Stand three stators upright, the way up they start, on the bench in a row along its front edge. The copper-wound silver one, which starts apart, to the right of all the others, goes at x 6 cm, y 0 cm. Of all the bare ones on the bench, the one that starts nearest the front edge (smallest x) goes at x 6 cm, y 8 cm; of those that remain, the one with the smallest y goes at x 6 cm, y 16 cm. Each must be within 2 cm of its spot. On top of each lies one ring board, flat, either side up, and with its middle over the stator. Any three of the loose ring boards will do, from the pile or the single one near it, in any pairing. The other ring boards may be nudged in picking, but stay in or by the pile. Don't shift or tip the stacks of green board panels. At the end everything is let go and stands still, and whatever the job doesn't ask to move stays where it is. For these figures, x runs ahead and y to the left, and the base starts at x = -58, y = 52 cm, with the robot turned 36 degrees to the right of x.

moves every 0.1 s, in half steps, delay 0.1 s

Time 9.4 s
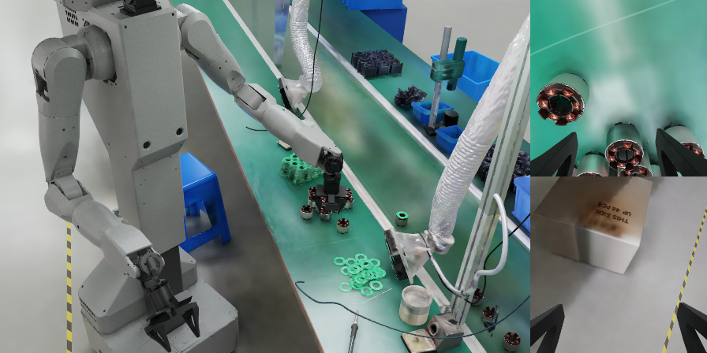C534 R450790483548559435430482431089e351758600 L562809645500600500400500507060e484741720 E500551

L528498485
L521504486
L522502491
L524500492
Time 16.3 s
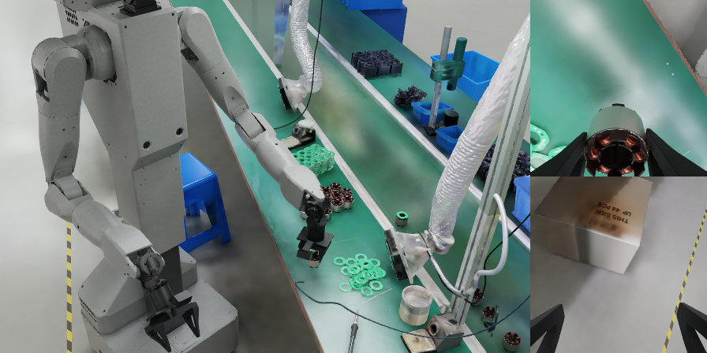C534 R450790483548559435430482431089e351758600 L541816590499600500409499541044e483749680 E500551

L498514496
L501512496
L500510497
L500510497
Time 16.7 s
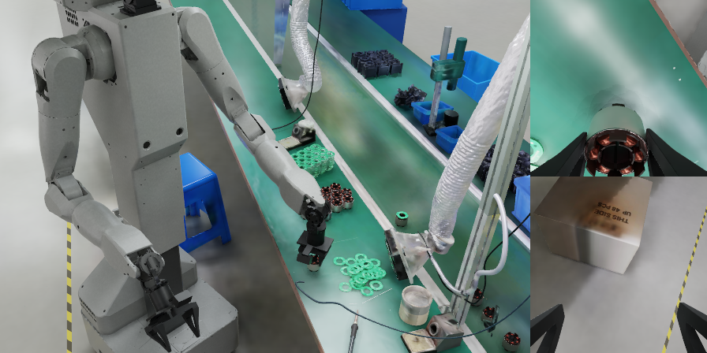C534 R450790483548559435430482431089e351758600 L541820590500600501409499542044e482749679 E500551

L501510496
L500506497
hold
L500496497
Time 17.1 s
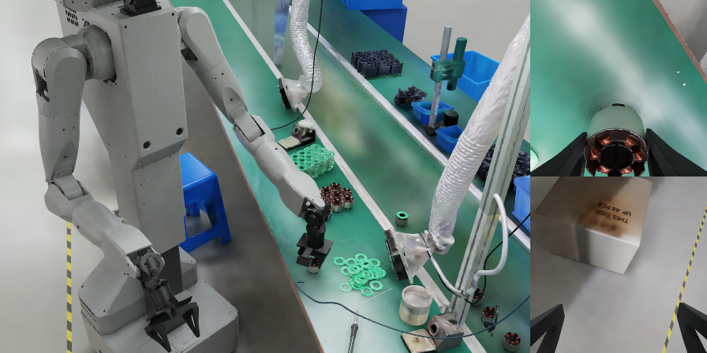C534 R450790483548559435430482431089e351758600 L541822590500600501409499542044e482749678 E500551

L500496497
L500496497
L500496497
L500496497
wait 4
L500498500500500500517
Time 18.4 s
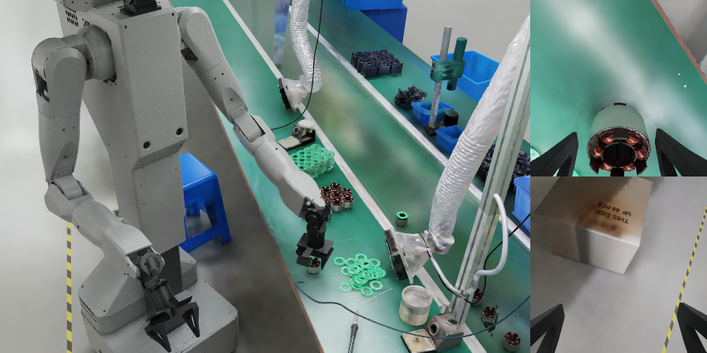C534 R450790483548559435430482431089e351758600 L541821589500600500409500542060e483749678 E500551

L500456503
L501440531500504500500
L505436562501506499500
L506462585503506497500
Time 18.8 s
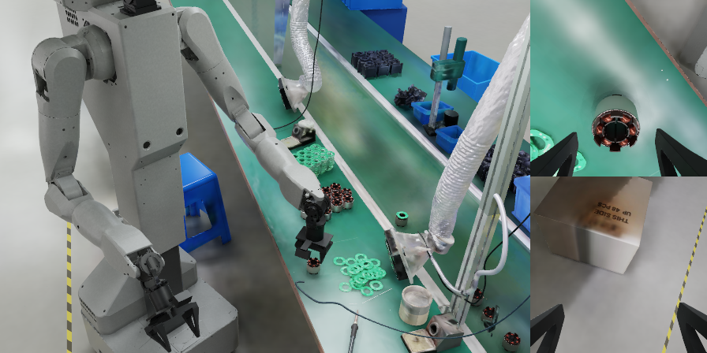C534 R450790483548559435430482431089e351758600 L541809590499600498411501545060e484748684 E500551

L502496592504506498500
L494512592504508501500
L494508563503506503500e510484563
L495502558501504501500e514478565
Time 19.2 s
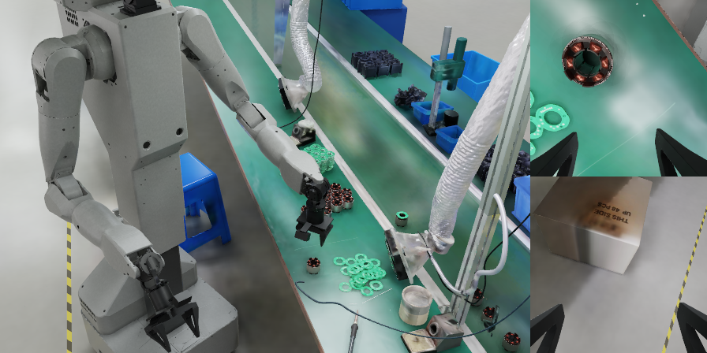C534 R450790483548559435430482431089e351758600 L540810606498600500413498549060e485746698 E500551

L508494568500506497500
L510492580501508496500
L498506591504508498500
L492508588504508501500
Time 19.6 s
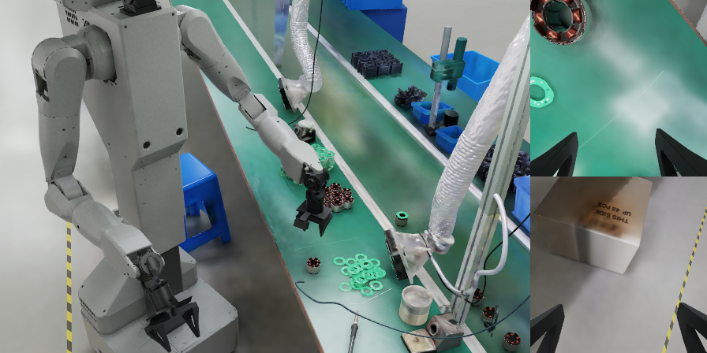C534 R450790483548559435430482431089e351758600 L542808619500600499415501553060e486743711 E500551

L493506575503508503500e507466572
L497502574503508500500e510462572
L507496580503510497500
L505496565501508499500
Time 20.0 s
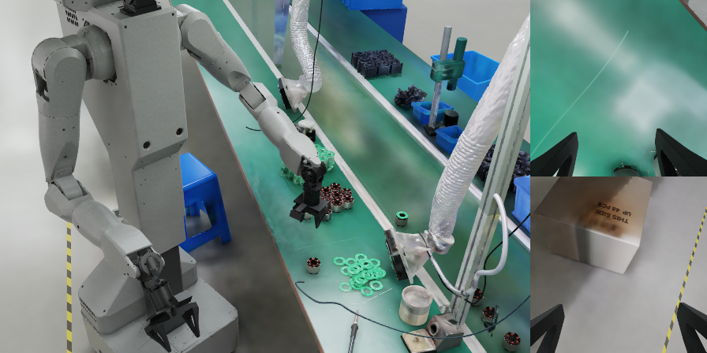C534 R450790483548559435430482431089e351758600 L541808632500600499418501558060e486738724 E500551

L494504568503508500500
L493502572503510500500
L491502554501506501500
L498502555503506500500
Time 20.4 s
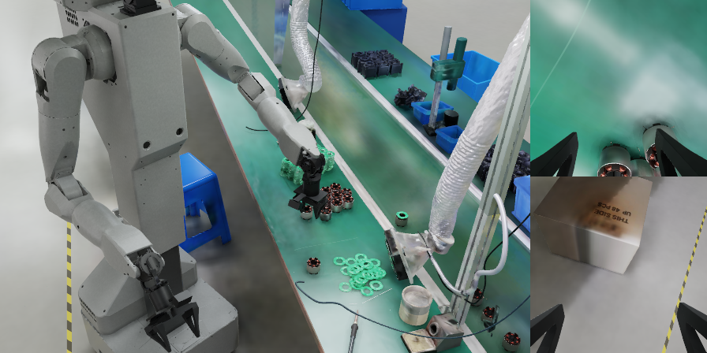C534 R450790483548559435430482431089e351758600 L540809644499600500422500562060e485733734 E500551

L501500555500510500500
L497500562501512501500
L497504565506512500500
L497502541503508500500
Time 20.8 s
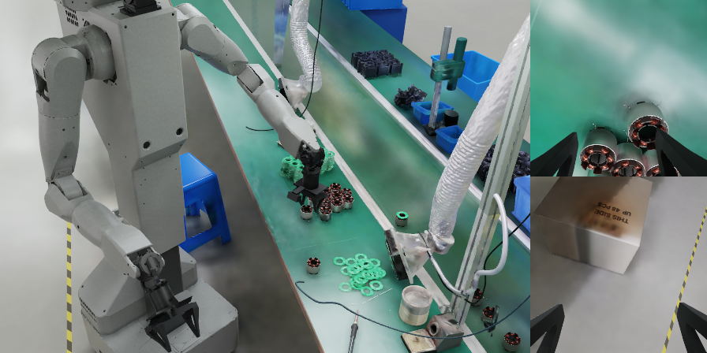C534 R450790483548559435430482431089e351758600 L541809653499600499426500568060e484728741 E500551

L497502533501506501500
L498500528500506500500
L498500528501506499500e507474522
L498504528e506476520
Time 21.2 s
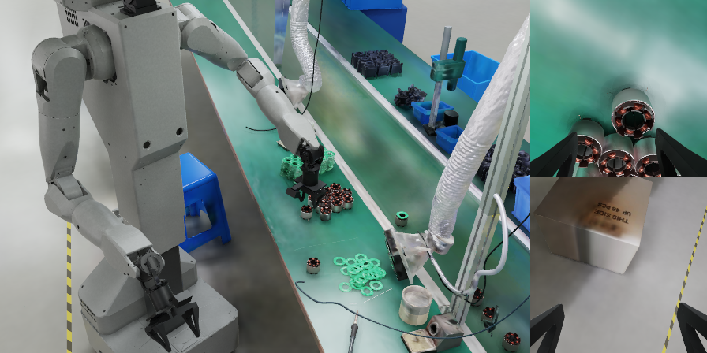C534 R450790483548559435430482431089e351758600 L541809658500600499429501570060e484725745 E500551

L499504524503504500500
L499504518501504501500
L498504517
L499508513
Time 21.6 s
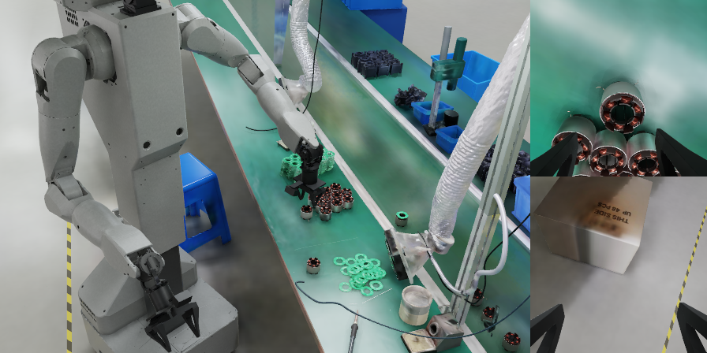C534 R450790483548559435430482431089e351758600 L540810661499600499431500572060e484723748 E500551

L502510510
L502508507
L502502504
hold
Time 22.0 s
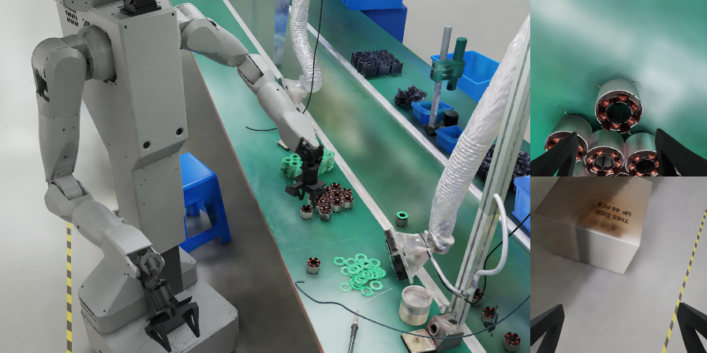C534 R450790483548559435430482431089e351758600 L541812662499600499431500572060e484723748 E500551

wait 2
L496514499
L490528493
L491532495
L497526494
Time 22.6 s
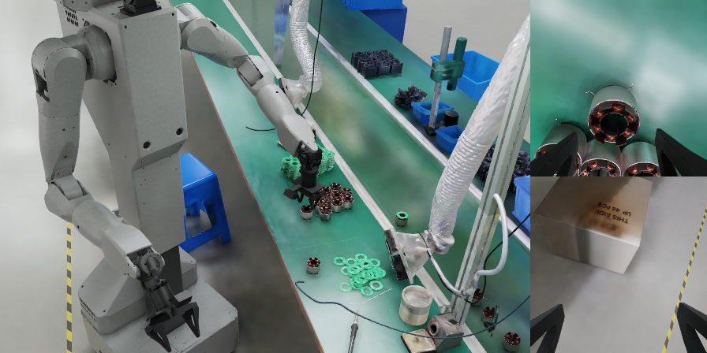C534 R450790483548559435430482431089e351758600 L538817662498600500431499572060e483724747 E500551

L503518497
L504514498
L504508496
L501508499
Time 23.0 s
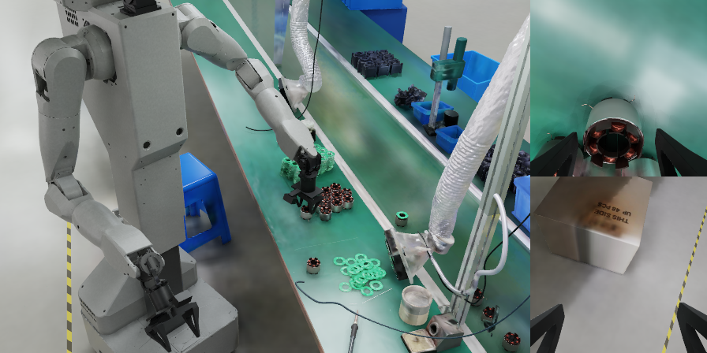C534 R450790483548559435430482431089e351758600 L539820662499600500431499572060e482726745 E500551

L501504499
L503502500
L501500499500502497473
L501500499500502497473
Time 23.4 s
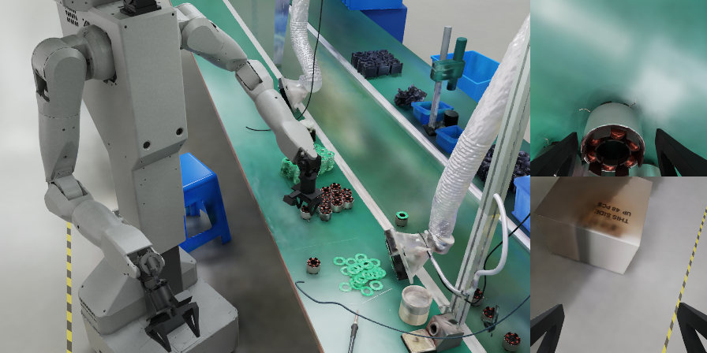C534 R450790483548559435430482431089e351758600 L539822662499600500431500572048e482727745 E500551

L499498499500500500485
L499498499501500501490
L499498499500500500490
L499498499500500500490
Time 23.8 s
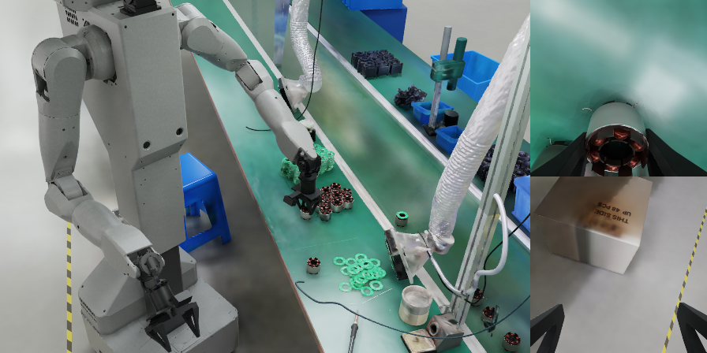C534 R450790483548559435430482431089e351758600 L539822662500600500431500573044e482726745 E500551

L497482500
L500464500
L500436500
L504412501
L509436503
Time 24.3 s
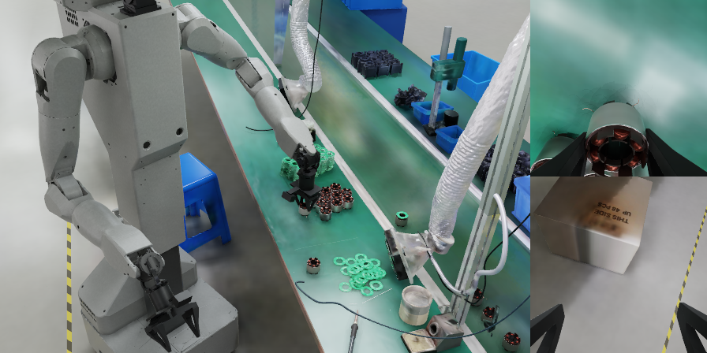C534 R450790483548559435430482431089e351758600 L538812661499600500431499572044e483724747 E500551

L506474503
L500496503
hold
hold
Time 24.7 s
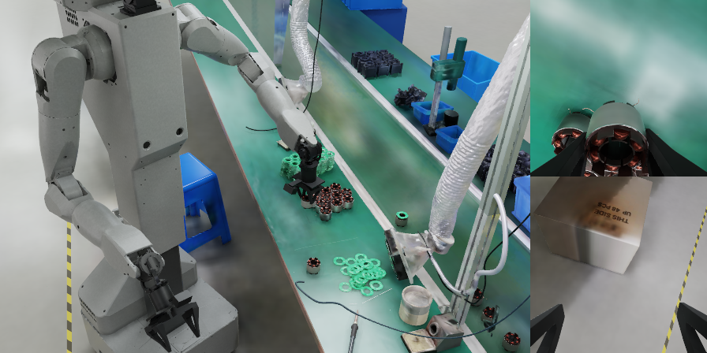C534 R450790483548559435430482431089e351758600 L539809661500600500432500573044e484721749 E500551

hold
L500496500
L501496499
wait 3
L499498480500496500490
L497498459500490500490
L499496434497488500490
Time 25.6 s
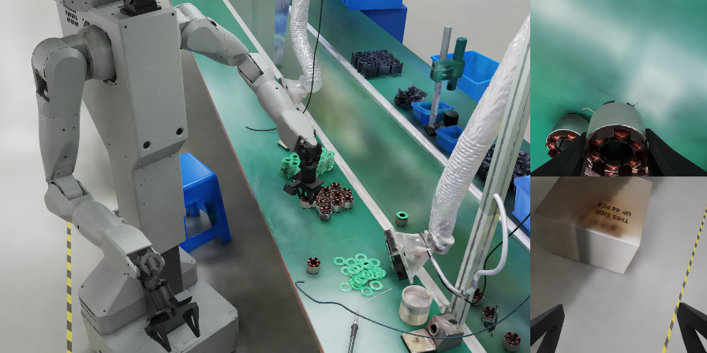C534 R450790483548559435430482431089e351758600 L538810659499600501429498570044e484723746 E500551

L501492419497488500490
L504494422499488499490
L508492420497488497490
L505492421497488497490
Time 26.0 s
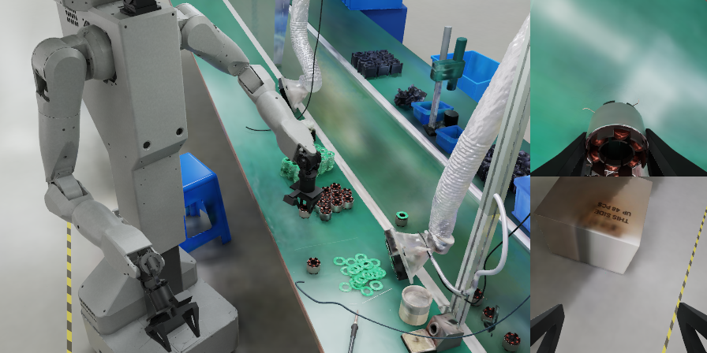C534 R450790483548559435430482431089e351758600 L537810645499600501423499564044e485731736 E500551

L502494428499490499490
L502494428499488499490
L503494423499486499490
L503494438499490499490
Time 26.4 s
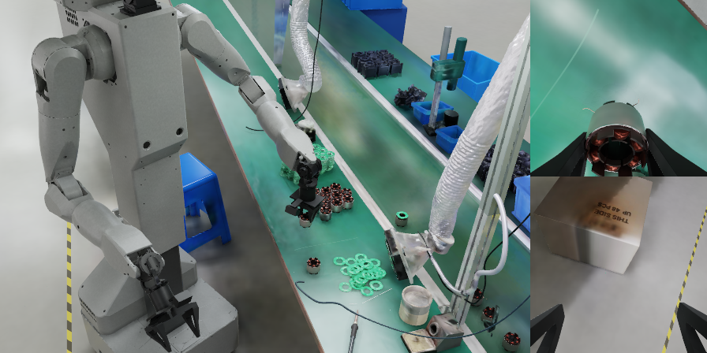C534 R450790483548559435430482431089e351758600 L537810632499600501417499556044e486737726 E500551

L503492435499488499490
L500494429499484499490e513516441
L507494449499490499490e513506460
L504494449497492500490
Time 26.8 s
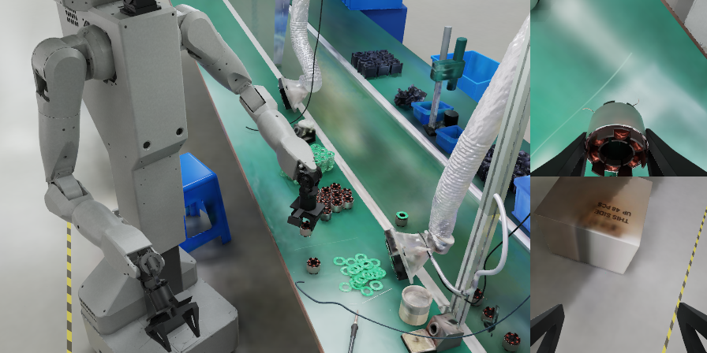C534 R450790483548559435430482431089e351758600 L536810621499600501413499549044e487741715 E500551

L502498442499486499490
L502512445499482499490
L495520446497486500490
L495516468500492500490
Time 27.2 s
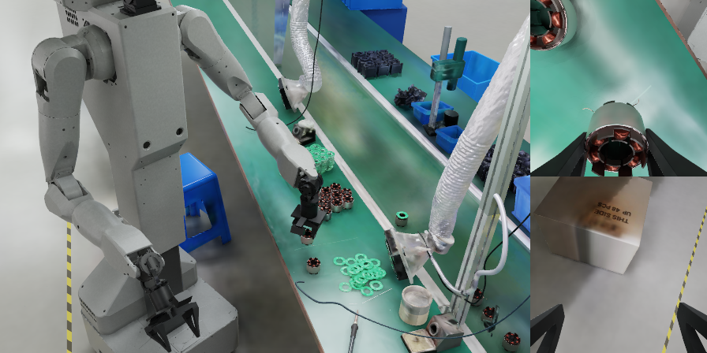C534 R450790483548559435430482431089e351758600 L536812612499600499408499540044e486744707 E500551

L499516483500494500490
L505520491e474516476
L507520490500496497490e469518474
L495520490
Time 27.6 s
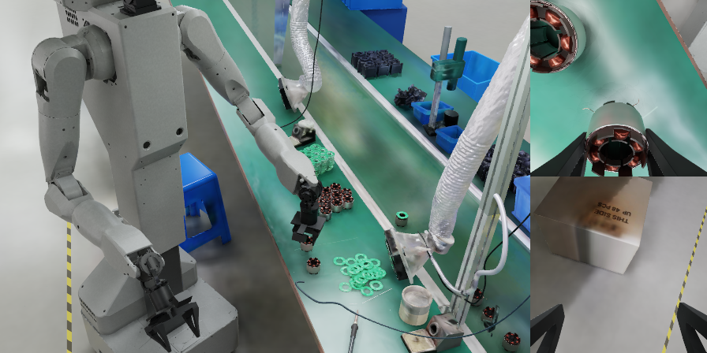C534 R450790483548559435430482431089e351758600 L539816611501600501406501535044e483747702 E500551

L486518492
L496514496
L501510499
L501510499e478508488
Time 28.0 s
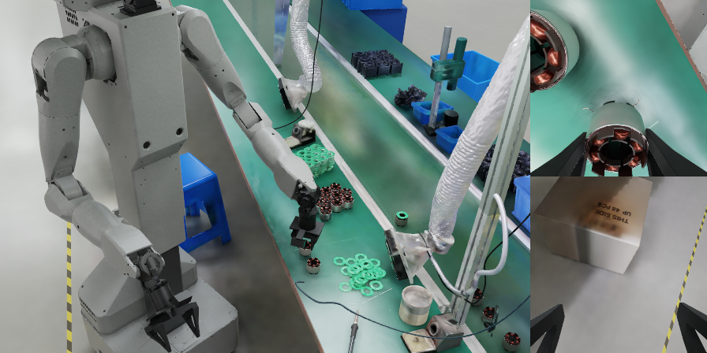C534 R450790483548559435430482431089e351758600 L536820610499600501406499535044e480749700 E500551

L501510499e474510484
L496510496
L488506495
L496502499
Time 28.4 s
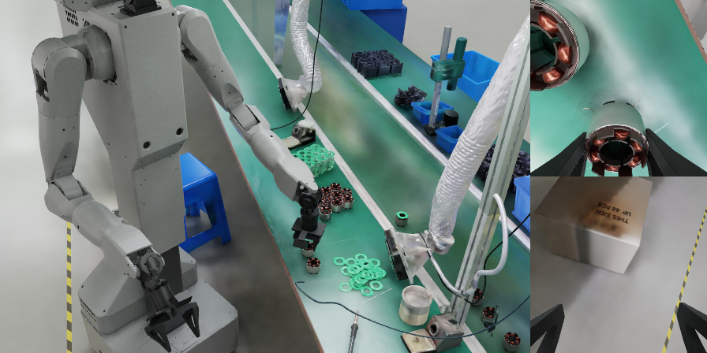C534 R450790483548559435430482431089e351758600 L537821609500600500406500535044e478750698 E500551

hold
hold
hold
L500498500500500500518
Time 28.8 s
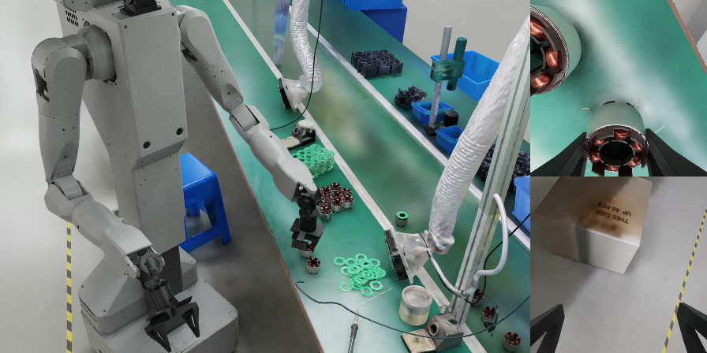C534 R450790483548559435430482431089e351758600 L536821610500600500407500536044e478750698 E500551

L500496500500500500518
L499494499500500500513
L500494500
L500472500e493500502
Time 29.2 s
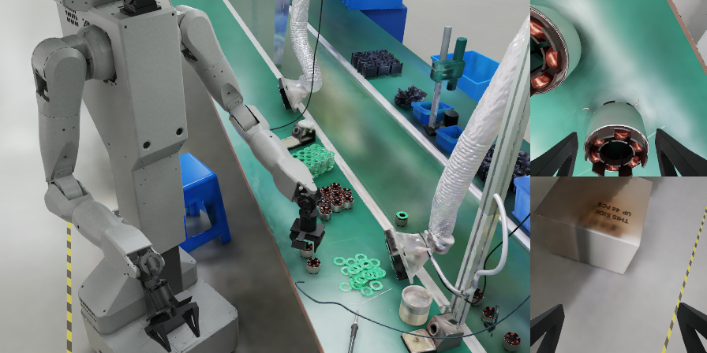C534 R450790483548559435430482431089e351758600 L536821609500600500407500536060e478750698 E500551

L500452500e497498506
L512438522499494499500
L519436553500490500500
L530462577501488499500
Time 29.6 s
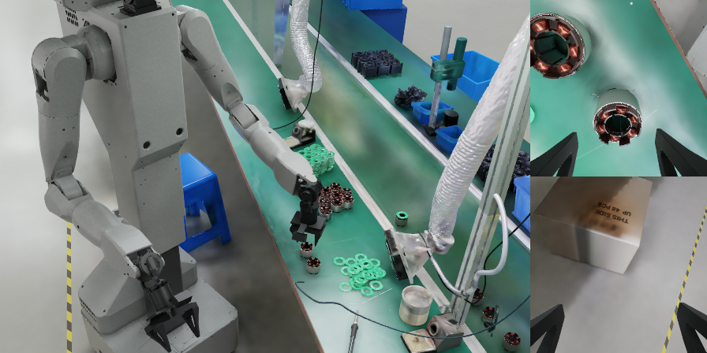C534 R450790483548559435430482431089e351758600 L537810611499600498406500534060e478749702 E500551

L534490584501488499500
L521506574501488501500
L514506570501488501500
L520502570501486501500
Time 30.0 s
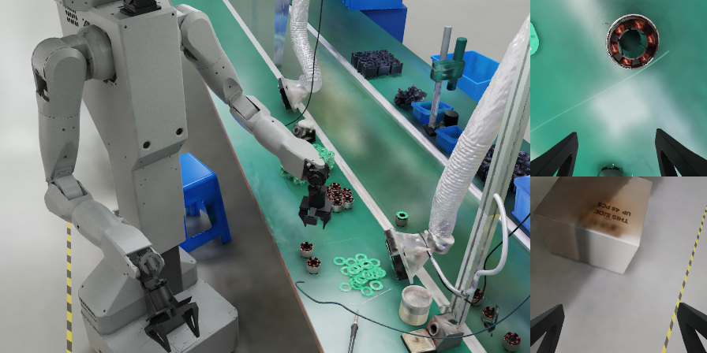C534 R450790483548559435430482431089e351758600 L544809627499600499403500525060e478747711 E500551

L519500559500488500500
L525500561501486499500
L522500564500484500500
L513500548501490501500
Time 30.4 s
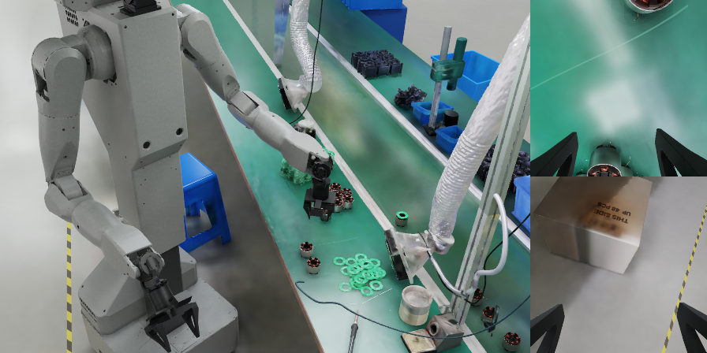C534 R450790483548559435430482431089e351758600 L549809639499600499401499515060e476746717 E500551

L515500549503488500500
L518500555500484500500e479500514
L524498560500480500500e476502511
L512506552501484501500
